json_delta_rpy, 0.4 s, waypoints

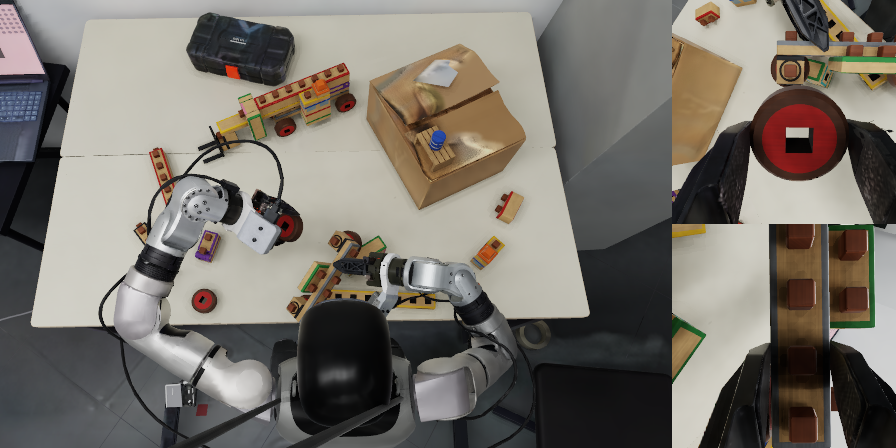R 229 -6 145, 24 83 -50, -12 53 84, 31. L 273 92 258, -5 -69 -73, -72 53 -45, 51. Camera 14 3 1034, 32 0 -95, -2 -100 -1

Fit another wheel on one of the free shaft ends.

{"right": {"position": {"x": -0.8, "y": 0.5, "z": 0.0}, "rotation": {"roll": 0.1, "pitch": 0.1, "yaw": 0.0}, "grip": 0.00}, "left": {"position": {"x": -3.8, "y": -43.1, "z": -38.0}, "rotation": {"roll": -0.4, "pitch": 0.0, "yaw": 0.0}, "grip": 0.13}}
